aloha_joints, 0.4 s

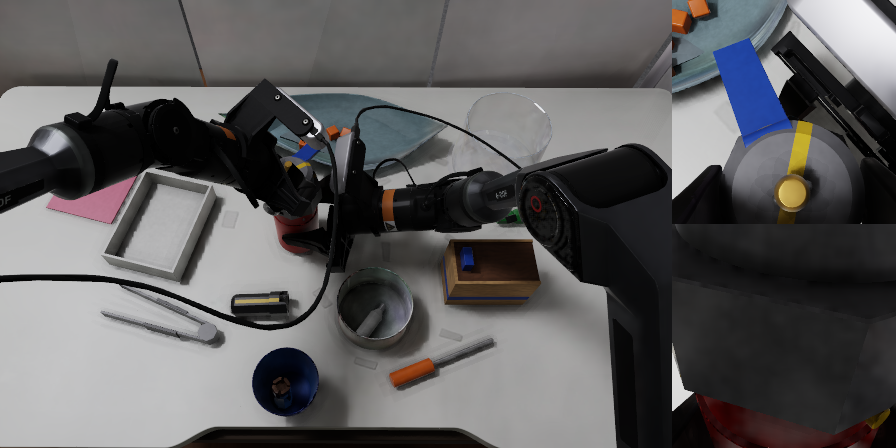R joints 20 136 -68 -74 -57 25, 364 31 58, 12 93 -36, 99 -12 1, 62. L joints -30 105 -67 -31 26 40, 368 34 158, 35 -47 -81, -73 -68 7, 56. Camera 0 -28 706, 48 0 -88, 1 -100 0
[-0.516, 1.839, -1.170, -0.535, 0.454, 0.700, 0.56, 0.342, 2.369, -1.186, -1.292, -1.001, 0.443, 0.62]

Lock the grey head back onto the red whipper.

[-0.560, 1.840, -1.085, -0.515, 0.312, 0.718, 0.46, 0.344, 2.369, -1.188, -1.297, -0.998, 0.446, 0.51]
